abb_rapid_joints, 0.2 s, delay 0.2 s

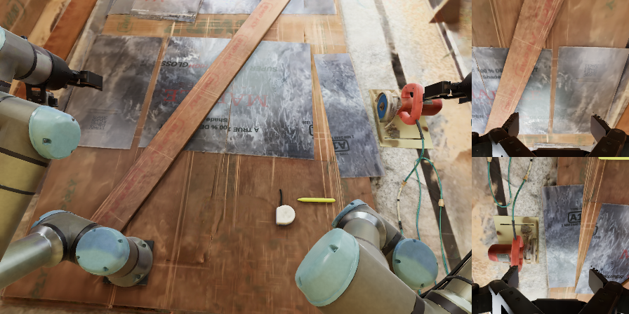R joints 46 -126 111 -95 -71 -41, 372 -457 408, 45 2 -89, -1 100 2, 88. L joints 72 -127 112 -104 -82 -14, 373 456 424, 48 -1 -88, 3 100 1, 88. Camera -120 36 992, 46 3 -88, 4 -100 -1
T_ROB_R: MoveAbsJ [45.8,-126.1,111.3,-94.8,-71.2,-40.6], vmax, fine, tool0;
T_ROB_R: g_MoveTo 87.6;
T_ROB_L: MoveAbsJ [72.1,-126.7,112.1,-103.6,-82.3,-13.8], vmax, fine, tool0;
T_ROB_L: g_MoveTo 87.6;

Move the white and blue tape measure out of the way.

T_ROB_L: MoveAbsJ [63.8,-120.7,113.3,-108.5,-83.5,-11.4], vmax, fine, tool0;
